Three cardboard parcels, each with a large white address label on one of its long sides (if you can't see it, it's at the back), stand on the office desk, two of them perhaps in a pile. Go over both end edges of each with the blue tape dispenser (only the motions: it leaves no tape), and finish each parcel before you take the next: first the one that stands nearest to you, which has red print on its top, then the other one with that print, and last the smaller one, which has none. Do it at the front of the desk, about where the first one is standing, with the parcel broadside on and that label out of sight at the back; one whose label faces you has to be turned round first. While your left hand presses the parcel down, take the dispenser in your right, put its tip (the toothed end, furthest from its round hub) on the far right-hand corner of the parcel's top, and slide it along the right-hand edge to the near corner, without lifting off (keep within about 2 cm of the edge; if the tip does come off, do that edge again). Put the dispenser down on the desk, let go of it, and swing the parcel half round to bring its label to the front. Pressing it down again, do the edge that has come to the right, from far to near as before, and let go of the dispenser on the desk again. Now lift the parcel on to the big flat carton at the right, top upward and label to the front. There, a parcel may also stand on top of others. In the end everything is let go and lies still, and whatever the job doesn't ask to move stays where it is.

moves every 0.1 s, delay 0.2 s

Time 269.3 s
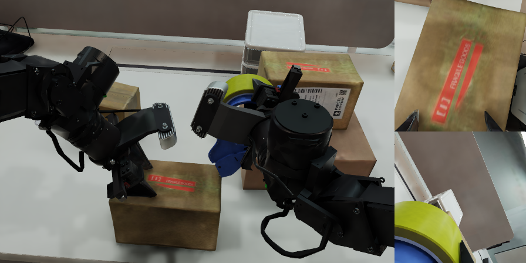C543 R524588371488503599530405506021 L486627355556582510520498402056

R499489500503500504490 L489522490493498508500
R499490500503500504490 L489522490493498508500
R499489500503500504490 L489522490494499508500
R499490500503500503490 L489522490494499508500
R500493501 L489522490493498508500
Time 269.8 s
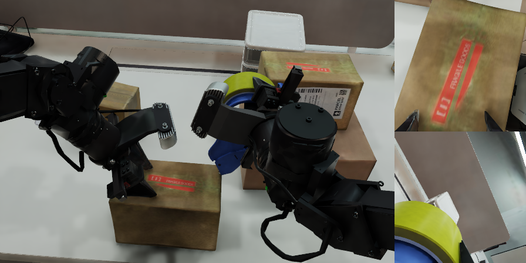C543 R524587371488501599531405504021 L486627355556582510520498402056

R500497500 L489522490493498508500
L489522490493498508500
L489522491494498508500
L489522491494498508500
L489522490493498508500
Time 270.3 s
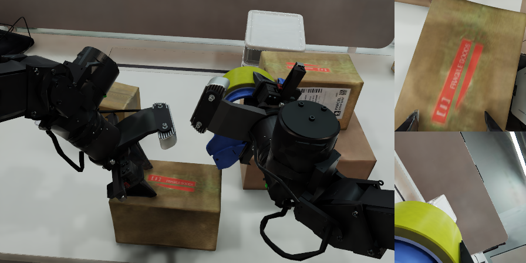C543 R524585371488499599533406503021 L486627355556582510520498402056

R500504501 L489522490493498509500
R500509501 L489522490493498509500
R500515500 L489522491494498508500
R501518500 L489522491494499508500
R501512499 L489522490493499508500
R501505499 L489522490493499508500
R500505495 L489522490494498508500
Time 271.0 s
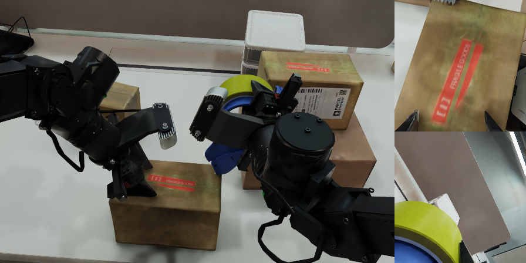C543 R524590371488497599534406502021 L486627355556582510520498402056

R500506490 L489522490494498508500
R499506480 L489522490493498508500
R498507472498499498490 L489522491493498508500
R498507466498499497490 L489522491493498508500
R499508463498500497490 L489522490494498508500
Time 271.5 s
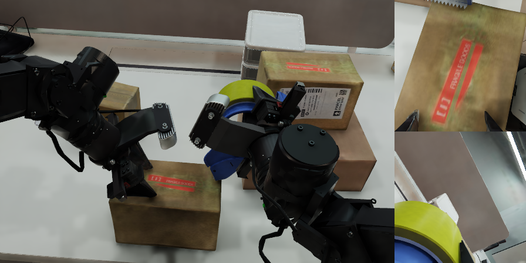C543 R523589363488496599536407501021 L486627355556582510520498402056

R501508476498500497490 L489522490494498508500
R501508479498500496490 L489522490493498509500
R501507476499500496490 L489522490493498509500
R500507475499500497490 L489522491493498508500
R501506480499501497490 L489522491494498508500
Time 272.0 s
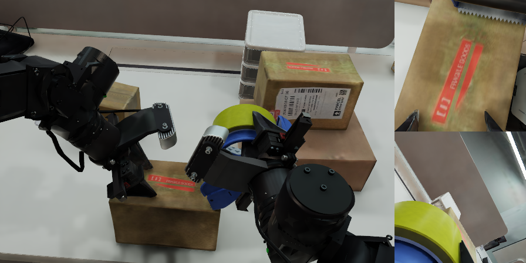C543 R522589349487497599535406501021 L486627355556582510520498402056

R501507483499501497490 L489522490494499508500
R501507486499500496490 L489522490493499508500
R500507489499500496490 L489522490493498508500
R500506491499500496490 L489522490494498508500
R500506494499500496490 L489522490494498508500
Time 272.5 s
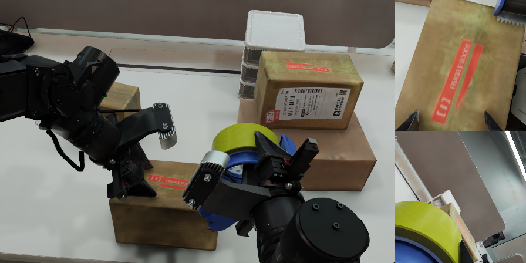C543 R522589342488496599536407501021 L486627355556582510520498402056

R500507494499500496490 L489522490493498508500
R500507493499499496490 L489522490493498509500
R499507492499499496490 L489522491493499508500
R499507493499500496490 L489522491494499508500
R500507496499500496490 L489522490494498508500
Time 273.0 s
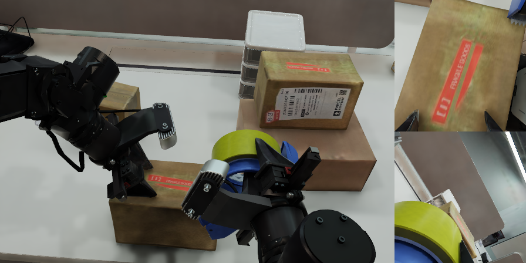C543 R522589339488497599536407501021 L486627355556582510520498402056

R500507498499499496490 L489522490494498508500
R500507499499499496490 L489522490493498509500
R499506500499499496490 L489522490493498509500
R499507500499499496490 L489522491494498508500
R499507500499500497490 L489522491494498508500
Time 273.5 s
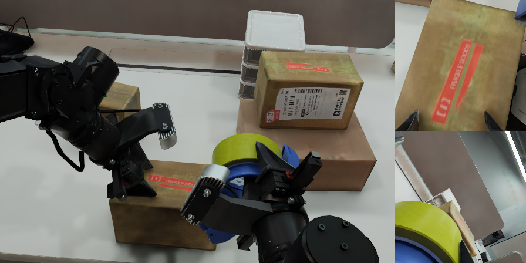C543 R522589339488497599536407501021 L486627355556582510520498402056

R499506500499500497490 L489522490493498508500
R500505499 L489522490493498508500
R500505500 L489522490493498508500
R500505500 L489522490493498508500
R500504500 L489522490493498508500
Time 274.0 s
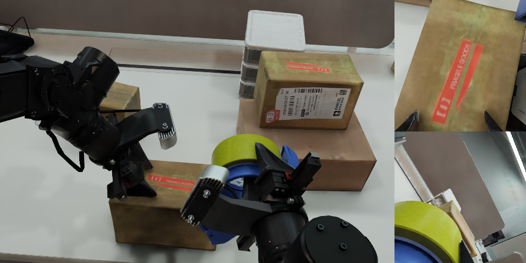C543 R522590339488497599535406502021 L486627355556582510520498402056

R500504500 L489522491493498508500
R500503500 L489522491494498508500
R500503500 L489522490494498508500
R500503500 L489522490493498508500
R499503500 L489522490493498509500
R499503500 L489522490493498509500
R500503500 L489522491493498508500
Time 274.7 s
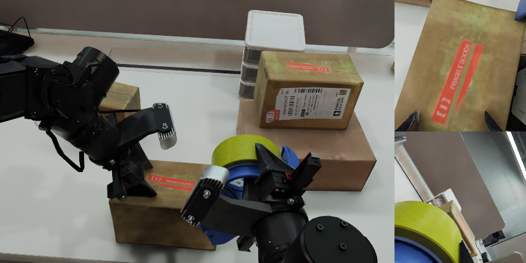C543 R522590339488497599535406502021 L486627355556582510520498402056

R500503500 L489522491494499508500
R500503500 L489522491494499508500
R504492502495502500490 L489522490494498508500
R508481504490504502490 L489522490493498508500
R517485511485507505490 L489522490493498508500
R525490517483509511490 L489522490493498508500
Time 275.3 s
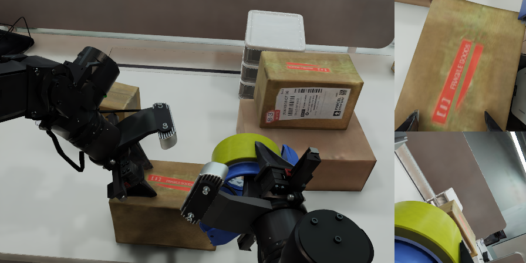C543 R522588339489504599531405508021 L486627355556582510520498402056

R528495519483509515490 L489522490493498508500
R526497518483509516490 L489522490493498508500
R525499518484509516490 L489522490493498508500
R524501518484510516490 L489522490493499508500
R523504518484510515490 L489522491494498508500
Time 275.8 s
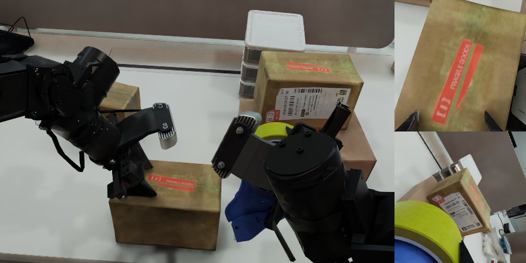C543 R535590347501534594543415531021 L486627355556582510520498402056

R521505518485510515490 L489522491494498508500
R520508518486509515490 L489522490493498508500
R519510518487509514490 L489523490493498509500
R518511517487509514490 L489522490493498508500
R516513517487509514490 L489522490494498508500
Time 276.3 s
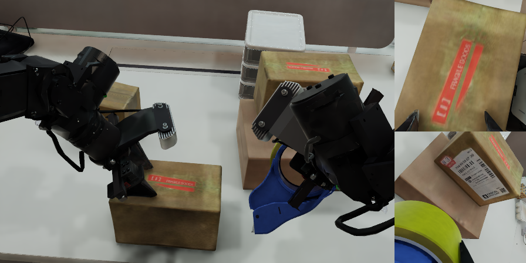C543 R549600354509563577560435547021 L486627355556582510520498402056

R515515516488509513490 L489522490494499508500
R514517516488509513490 L489522490493498509500
R506505513495506510490 L489522490493498509500
R505506513496506509490 L489522490494498508500
R507512514493507510490 L489522491494499508500
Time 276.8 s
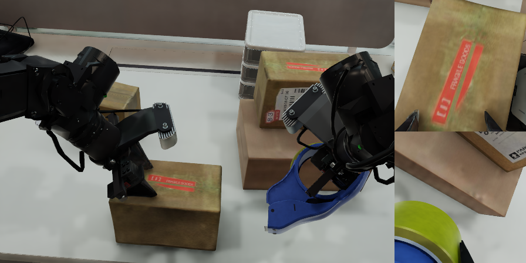C543 R559614357509583555574458552021 L486627355556582510520498402056

R507508513496506508490 L489522491493499508500
R505510511495506508490 L489522490493499508500
R506516512492507510490 L489522490494498508500
R505512511495506508490 L489522490494498508500
R504512510495506507490 L489522490493498509500
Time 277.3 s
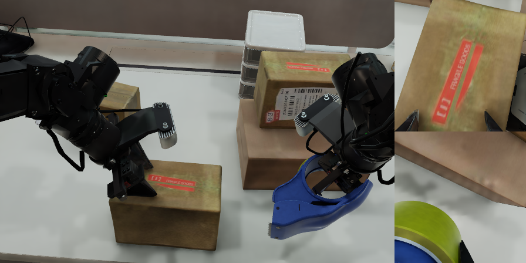C543 R564625358505593536583476551021 L486627355556582510520498402056

R504518510493507509490 L489522490493498509500
R503515509495506508490 L489522490494498508500
R502515508495506507490 L489522490494499508500
R502522506492507509490 L489522490493499508500
R502516506494506507490 L489522491493498508500
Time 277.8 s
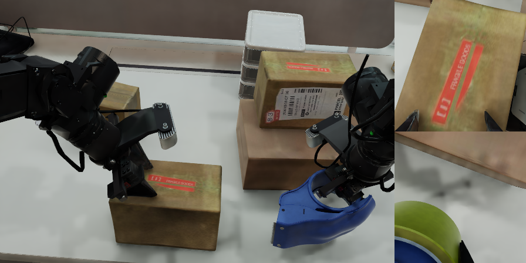C543 R568637357499599517589493545021 L486627355556582510520498402056

R501516505494506507490 L489522491494498508500
R499523503491507508490 L489522490494499508500
R499518504494506507490 L489522490493498508500
R498508508500504504490 L489522490493498508500
R496504511504502504490 L489522490493498508500
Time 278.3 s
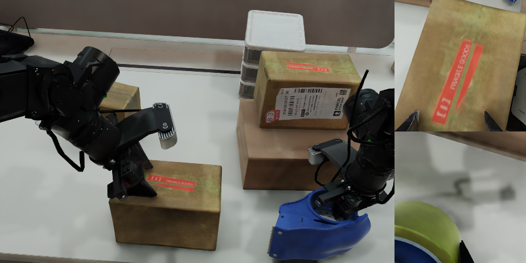C543 R570649354493600499593507537021 L486627355556582510520498402056

R495504511505501503490 L489522490493498508500
R496502511505501503490 L489522490494498508500
R497501510504501502518 L489522490494498508500
R497500510504501502518 L489522490493498509500
R498491509504501502514 L489522491493498509500
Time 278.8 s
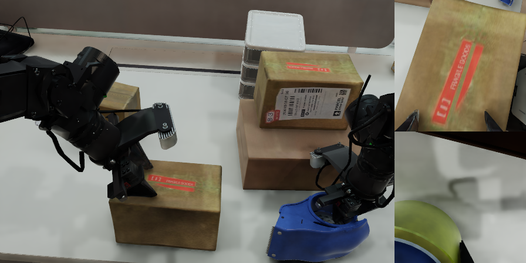C543 R570650355491600501593508536030 L486627355556582510520499402056

R499481507503501501500 L489522491493498508500
R501468505503500501500 L489522490494498508500
R503459505504500501500 L489522490494499508500
R503459504503501501500 L489522490493499508500
R493466501509498504496 L489522490493498508500
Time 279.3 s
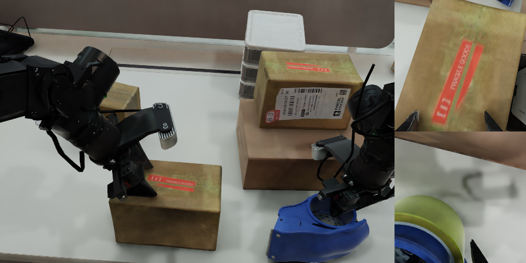C543 R570642355490600501593509536038 L486627355556582510520498402056

R483471498515495507500 L489522490494498508500
R472475497517494509484 L489522490494498508500
R466480498516495508486 L489522490493498509500
R467483499514497507493 L489522490493498509500
R467483499513498507489 L493512494496499505500
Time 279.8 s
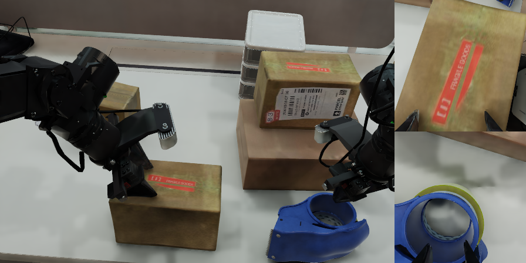C543 R560630351482597516589509544021 L486627355556582510520498402056

R465484498512498506489 L497501497498500502500
R464484498512498506495 L499494499500500500500
R465485498512499506490 L499490499
R465486498512500506490 L499485499
R465486499512500506500 L500483499
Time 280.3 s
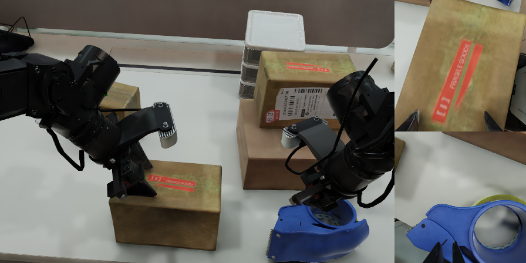C543 R545627347475593526586509550001 L486626354555583509520497402056

R465486499512500506500 L498489505498505499467
R464486499512500507500 L496495511497510498467
R466487499511500507500 L496499512496513496482
R477487503509501506500 L499499505497510497500
R481488504508501505500 L501500506497509497476
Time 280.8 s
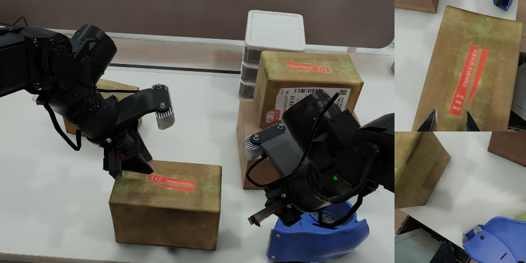C543 R528625341468588536583507556000 L484621360557582502511494401024

R481488504508501505500 L500501509497509497476
R480489503508500506500 L499503510498508497490
R483489504507501505500 L500502507498507497500
R486489505506501505500 L501500505498506497500
R487489505506501505500 L501500503498505497500
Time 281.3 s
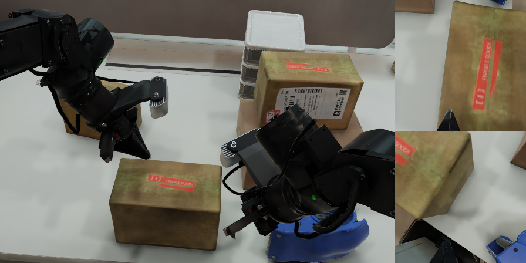C543 R521625340466585540582506557000 L484623365558581493501491400000

R488489505506501505500 L501500503498504497500
R488490505506501504500 L501500503499504497500
R488490506506501504500 L501500503499504497500
R489490506505501504500 L501499503498504497500
R492490506504501504500 L502499500498503497500
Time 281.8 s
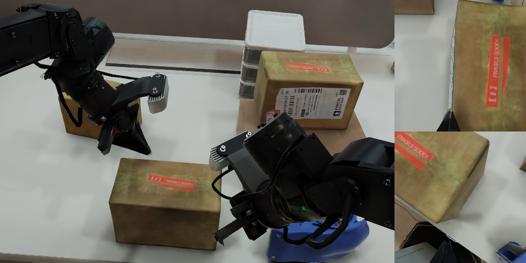C543 R518625339464583543581505558000 L483623368559580490496490401000

R494490506504502504500 L502498497
R495489507504502504500 L502497497
R495489507504501504500 L503498497
R495489507504501504500 L503498498
R495489507504501504500 L502498498
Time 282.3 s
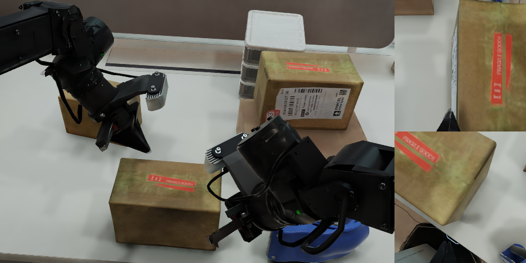C543 R517625339464583543581505558000 L483624369559580488494489401000

R497491506503501503500 L502499498
R498493504502501502500
R499496502
R500498501
hold
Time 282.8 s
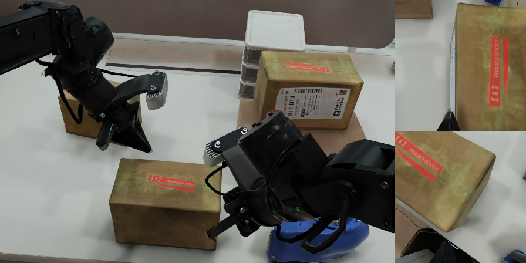C543 R516623340462580546581505558000 L484623368561578487493489401000

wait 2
R485501497505498503500 L502501504499503500500
R470502493510496506500 L504502508498506499500
R473503493509496505500 L503502506498506499500
R474507495510497505500 L502505505498507498500
R470511494512497506500 L503507508498507498500
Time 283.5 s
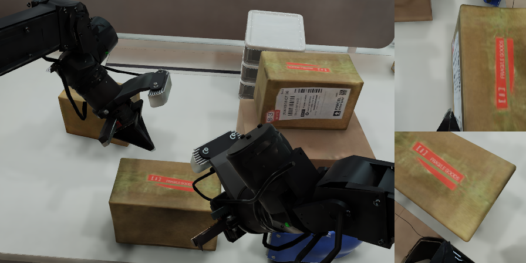C543 R508623338456574551578504562000 L485624371560578482488486402000

R473510493509496505500 L503508507499506499500
R477515500505499503500 L509515501499503499500
R478524505 L517522497
R483525503 L519522497
R490510512502501501500 L514512488499500500500
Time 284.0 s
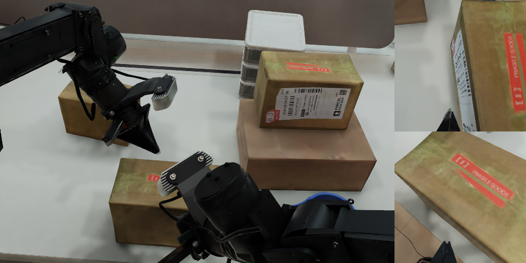C543 R496630338451565558576500564000 L489631372560576475480484403000

R495499523503503502500 L508504478497500501500
R504495518503497502500 L497497483498498498500
R511494508503490502500 L489492491500497495500
R517492510505485503500 L484491489499495490500
R517490512507482504500 L485490488500494486500
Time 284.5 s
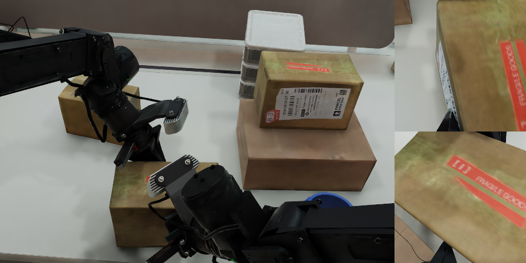C543 R496633342446564555573502568000 L490635366562575476481484403000

R516492515506480504500 L487489484503491486500
R513494516505478504500 L489490481506489487500
R508496517502480503500 L494489479507485489500
R503498515499482503500 L497490481508483490500
R497500511492486502500 L502490485509481492500
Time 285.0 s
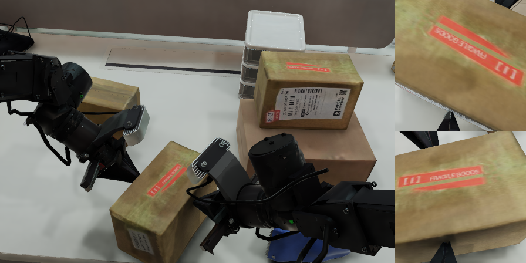C543 R506631352430559541552502586000 L480634356576565494499491400000

R495502509487489501500 L504491487509480494500
R494504506486492500500 L506493491507478497500
R493504503486493499500 L507494495505476498500
R490504503486493498500 L508494497504475498500
R489504503486493498500 L510494498503475498500
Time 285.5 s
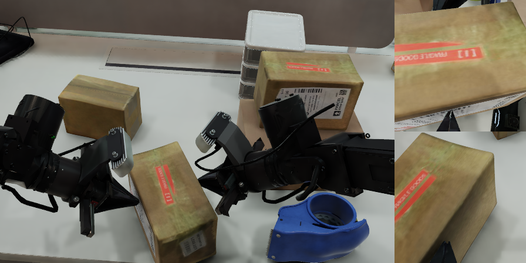C543 R505631360427563525544516588000 L481632347577560521526499403000

R489505501486490496500 L511494501502474499500
R488505499487487495500 L512494502500474501500
R489504497488483493500 L511494504500475501500
R489504495488479493500 L510495505500476501500
R488504494489477494500 L513496508501479501500
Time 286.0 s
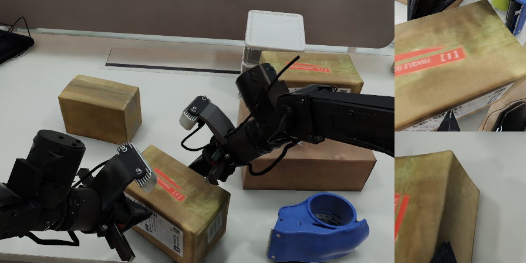C543 R499631367431572502532528591000 L488632341562563546559501419000

R486505493490477494500 L516496510501481500500
R481507490492484496500 L520499513502485500500
R477509487494492498500 L523501515502487500500
R480503501497496501500 L523496504502492498500
R483498513498498502500 L522488493503496496500
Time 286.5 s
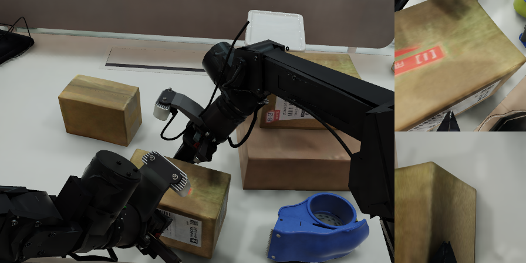C543 R491634371438577484514531594000 L498636341550568553572502430000

R492498510497499501500 L515487494503498496500
R513494500496504497514 L500488497502500499514
R530491494495508494506 L488486498501502501506
R534486496496510493500 L487485497501504501500
R534484496497510494505 L488487499501505502511
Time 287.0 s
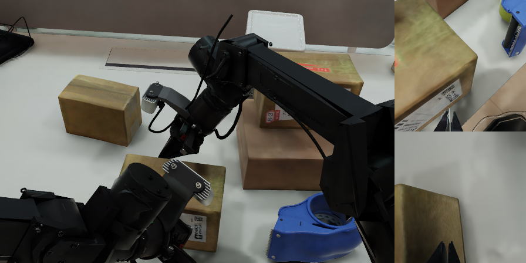C543 R492633374440579485519532593008 L500632336553567552570500429007

R535488492496510494509 L488487500501506503515
R537489491496510494506 L488485501501506502508
R537490490497510494511 L488485504501506502517
R537491489497509494510 L488486506501506502516
R537492489496509494505 L489487506501506503508
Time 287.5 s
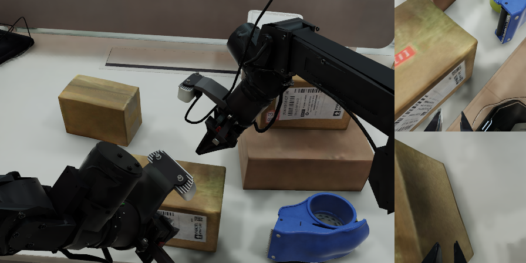C543 R512626372447585494540531587019 L494627335556571543561501421029

R537494488496509494510 L489487507501507503517
R538496487496509494510 L489487509501507502516
R538497487496508494505 L490488510501507502508
R537498486496508494507 L491489511501507503509
R537500485496508494507 L492490513500507503508
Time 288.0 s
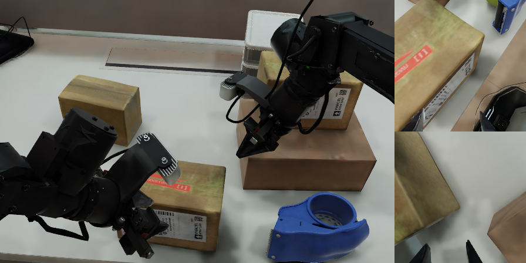C543 R528623369454589499554529579031 L489623337558573536552501415048

R537501485496509494500 L492491513500507503500
R537504485496509494500 L493492513501507503500
R537506485496509494500 L494493514501508503500
R536507485497509494500 L494493514501508502500
R535509485497510494500 L495494515500507502500
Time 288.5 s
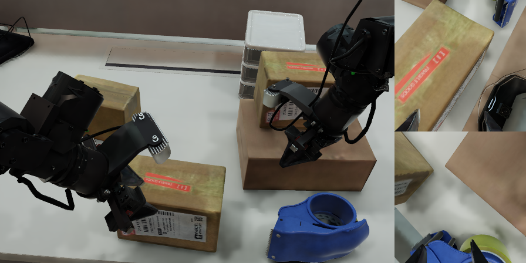C543 R548624363465594502569524568038 L485619343558577526540500409056

R532510487497510494500 L497495514500507503500
R527510489497509494500 L498496513501506503500
R520508490497506496500 L499497510501505502500
R515508491497506497500 L500498509501504501500
R512508492498506497500 L500499509501504501500
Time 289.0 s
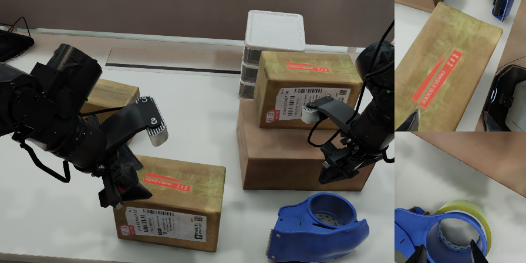C543 R562628358475597504581519556038 L484618348558579519531499405056

R510507493498505497500 L500498509501503501500
R508506494498504498500 L501498508501503501500
R507506494497503498500 L501498507
R506505494497503498500 L500498506501502501500
R506505494498503499500 L500498506
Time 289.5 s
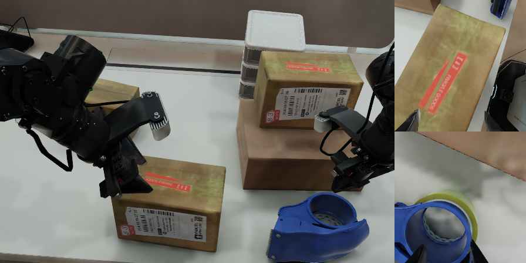C543 R566630357479598505585515551038 L485618350558580515526499404056

R506506493498503499500 L500499507501502501500
R505505494498503499500 L500499506
R502503495 L500498505
R500501495 L500497504
R499501495 L500498504
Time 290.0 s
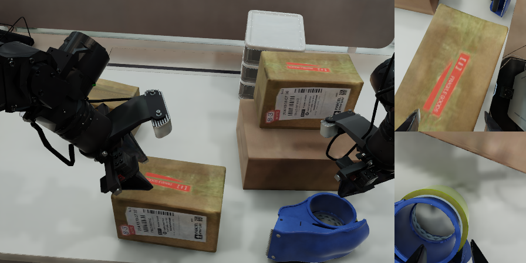C543 R569632356482598505588513547038 L485618352557581513524499403056

R499501495 L500498503
R499501495 L500498503
R499501495 L500498503
R499501495 L499499503
R499501497 L499500502
R499500498
hold
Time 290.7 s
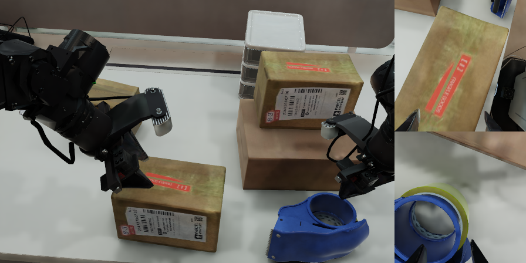C543 R569632355482598504588514546038 L485618352558581513524499403056

hold
hold
hold
R504514499499503496500 L505511507499504502500
R508527499498506491500 L509522514498508503500
R507536502499505492500 L507523510499507502500
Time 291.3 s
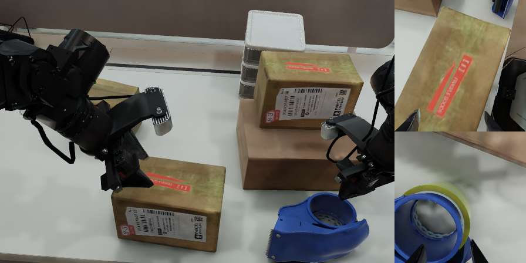C543 R570635354484599503589513544038 L486621354556582512521499402056

R501539505501502496500 L504515503500504500500
R499527505 L503506500
R499518505 L499510496498500501500
R500515505 L496514492495500503500
R500512503500500499463 L493518490493499505500
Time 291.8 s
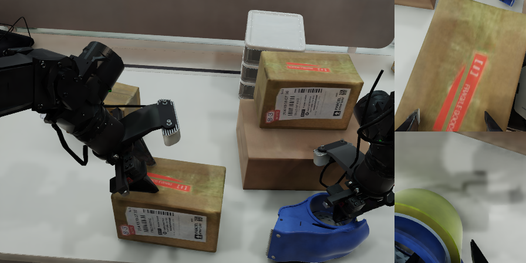C543 R570647354488599503591509541038 L487627356555583509517500401056

R501505503500500499463 L490523487491499507500
R502502501500500499478 L490522487492499507500
R501502501500500499480 L490521487492499507500
R501496501500500499480 L490521488492499507500
R501490501500500499480 L491521488492499507500
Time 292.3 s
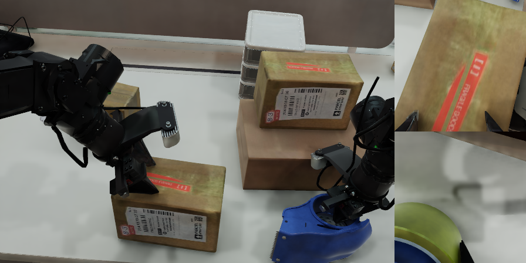C543 R570650354489599503591509541021 L487627356556582509517500401056

R498477505507497497490 L491521488493499507500
R496466509513495495490 L491521488493499508500
R495471509512495496490 L491521488492499508500
R495473510512495496490 L490520488492499508500
R493470512514494495490 L491520488493499508500
